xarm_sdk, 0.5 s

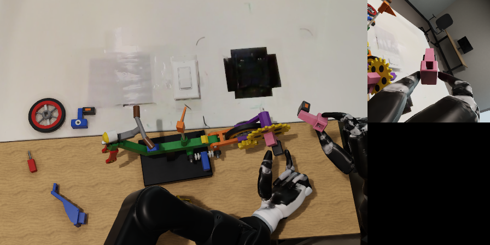R 408 -271 325, 73 67 -15, 49 -36 80, 21, tips 15 89 169, 14 129 188, 6 91 124, -8 97 116, -31 110 118. L 408 -227 140, 97 -5 24, 8 -87 -48, 40, tips -13 92 164, -12 153 170, -3 110 116, 11 112 111, 35 114 109. Camera 139 15 1118, 35 -4 -94, -12 -99 0
right.set_servo_cartesian([408.4, -271.4, 325.4, 100.5, -36.0, 126.3])
right.set_gripper_position(188)
right.move_thumb(14.8, 89.3, 168.5)
right.move_index(13.5, 128.6, 188.3)
right.move_middle(6.2, 91.4, 123.9)
right.move_ring(-8.5, 96.9, 116.3)
right.move_little(-30.5, 110.3, 118.3)
left.set_servo_cartesian([408.2, -227.4, 140.4, -63.8, -57.3, -115.2])
left.set_gripper_position(357)
left.move_thumb(-12.5, 91.7, 163.9)
left.move_index(-12.4, 152.6, 170.4)
left.move_middle(-3.3, 110.4, 115.7)
left.move_ring(10.9, 112.1, 111.1)
left.move_little(34.5, 113.6, 109.3)

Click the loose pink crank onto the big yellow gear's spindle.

right.set_servo_cartesian([408.3, -270.0, 327.8, 100.0, -35.5, 126.7])
right.set_gripper_position(0)
right.move_thumb(14.9, 89.2, 168.5)
right.move_index(13.5, 128.2, 188.2)
left.set_servo_cartesian([412.3, -227.2, 143.9, -62.8, -57.2, -116.2])
left.set_gripper_position(0)
left.move_thumb(-11.7, 97.8, 162.5)
left.move_index(-12.1, 144.7, 169.1)
